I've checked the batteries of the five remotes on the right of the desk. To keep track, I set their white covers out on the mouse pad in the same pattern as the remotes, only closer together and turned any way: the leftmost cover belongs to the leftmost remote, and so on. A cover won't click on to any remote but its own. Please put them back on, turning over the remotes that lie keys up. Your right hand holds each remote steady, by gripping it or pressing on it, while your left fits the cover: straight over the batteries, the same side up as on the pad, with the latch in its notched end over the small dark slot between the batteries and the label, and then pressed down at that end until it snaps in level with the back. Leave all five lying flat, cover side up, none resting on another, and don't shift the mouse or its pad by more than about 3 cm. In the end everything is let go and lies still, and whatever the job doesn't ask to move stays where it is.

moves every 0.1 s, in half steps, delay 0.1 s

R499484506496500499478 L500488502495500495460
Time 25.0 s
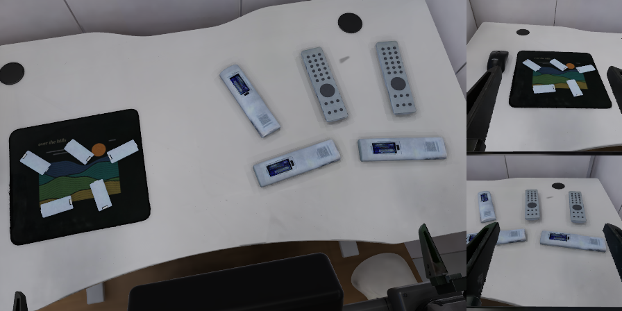C571 R579637272482509598598500518092 L416637246484508598598493516092

R498468510490500498478 L501482504489500490460
R494440527484498497488 L498462514480498485464
R489424543478496496500 L496454522473496479483
R479426566474492496500 L490448535467494476493
R469430580474488496500 L485452544463490476500
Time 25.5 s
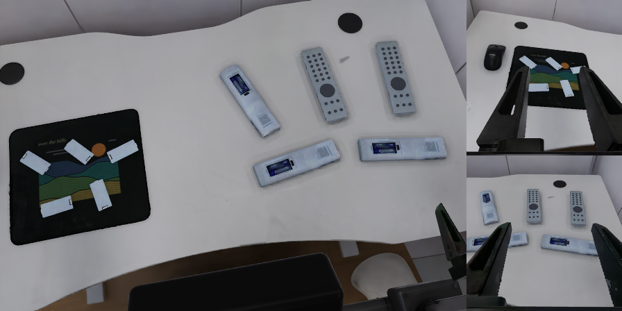C571 R578625278481521596598501520071 L415627248483520597596484521043

R465456577476488496500 L488466551467492480500
R465474569480490497500 L485480552470492483500
R464482563482490497500 L482488548472490483500
R462494563483490495500 L483492554472490483500
R461500565485492495500 L482498560472488483500
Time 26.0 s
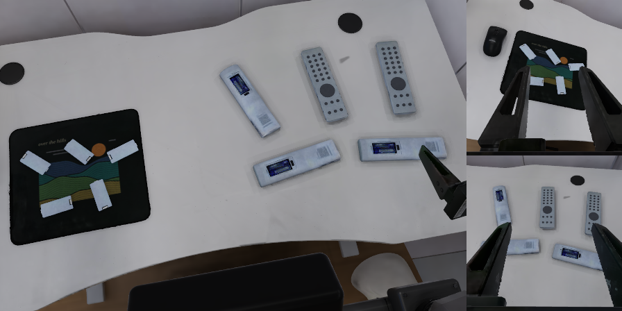C571 R569615295472538588596503529071 L411618258479542588591474534042

R460506558486492496500 L490504559474494486500
R459514556489492494500 L488514565474492488500
R455520555487492494500 L483520570472488487500
R460522548488494496500 L488526565472492487500
R458526546488494496500 L488536565473490490500
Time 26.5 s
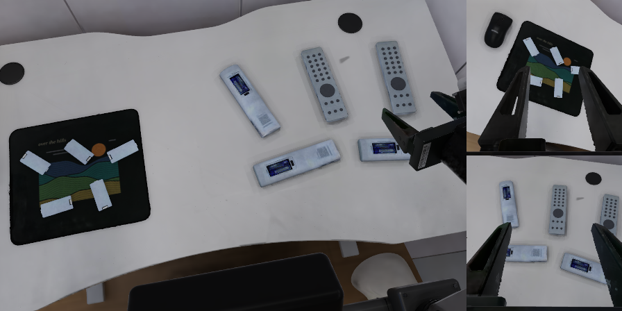C571 R558618309468549581594503535071 L407617272476559577583471548042

R456532546489492494500 L483542566473488490500
R461528538491494494500 L489542557477492490500
R462534534490494496500 L489548555479490491500
R456538535492494497500 L487554555477488492500
R465534529493496495500 L491548543481492495500
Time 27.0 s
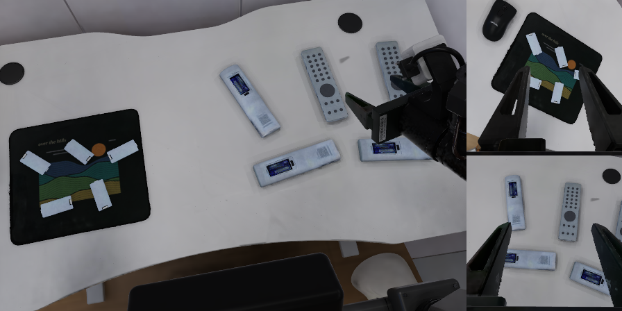C571 R549625319466556576592503540071 L403624286474572565575473560042

R465540527493494495500 L493556541481494495500
R461542530493494495500 L491560545481492493500
R470538522493496495500 L494548536485494495500
R469542519493496495500 L493556533483494495500
R462544522494496497500 L494562538483492495500
